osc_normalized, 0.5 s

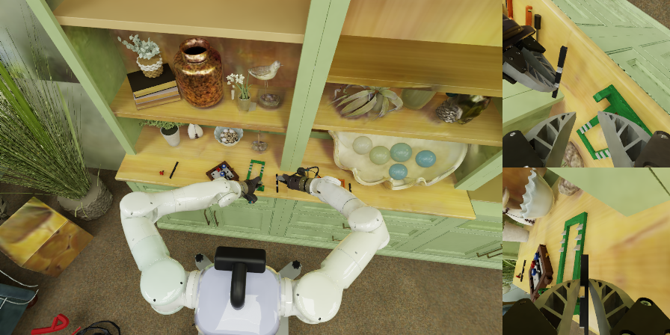R 584 -131 58, 46 71 -54, 3 -62 -79, 7. L 520 -35 87, 51 -51 -69, -33 62 -71, 22. Camera -100 -33 1222, 54 3 -84, 7 -100 1

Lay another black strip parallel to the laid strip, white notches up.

[0.000, 0.000, 0.000, 0.000, 0.000, 0.000, 1.00, -0.068, -0.324, 0.049, 0.252, -0.252, -0.309, 0.44]
